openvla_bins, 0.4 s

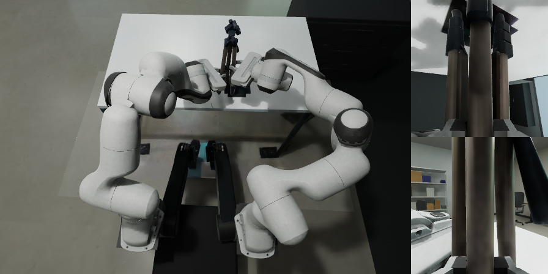R 136 -350 1173, -85 -40 34, 51 -76 39, 19. L 82 -325 1224, 83 -28 49, -50 -78 39, 19. Camera 1116, 1 -46 -89

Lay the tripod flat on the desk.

128 128 128 128 128 128 0 129 128 127 128 128 128 130
